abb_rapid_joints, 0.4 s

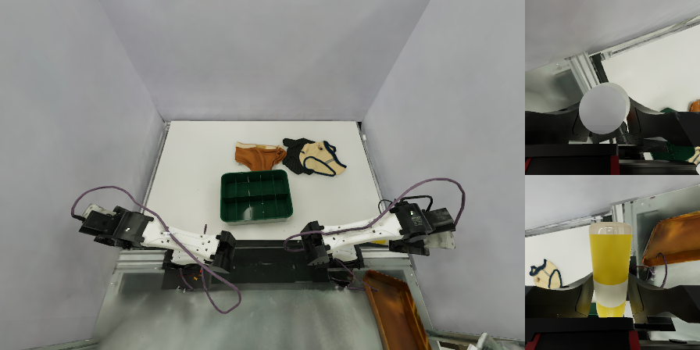R joints -83 46 65 -83 -2 19, 31 -437 208, 8 -46 -88, -97 16 -17, 57. L joints 81 39 58 -70 14 3, 62 449 213, 35 57 -74, 92 -36 15, 58. Camera -169 10 943, 52 -1 -85, -1 -100 0
T_ROB_R: MoveAbsJ [-82.9,45.7,65.2,-82.5,-1.8,19.0], vmax, fine, tool0;
T_ROB_R: g_MoveTo 57.4;
T_ROB_L: MoveAbsJ [80.9,39.0,58.3,-70.4,13.7,3.0], vmax, fine, tool0;
T_ROB_L: g_MoveTo 57.5;

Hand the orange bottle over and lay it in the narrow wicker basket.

T_ROB_R: MoveAbsJ [-61.0,47.8,64.8,-80.2,-2.3,20.4], vmax, fine, tool0;
T_ROB_R: g_MoveTo 38.4;
T_ROB_L: MoveAbsJ [61.5,43.7,61.3,-73.5,19.2,-2.2], vmax, fine, tool0;
T_ROB_L: g_MoveTo 37.9;
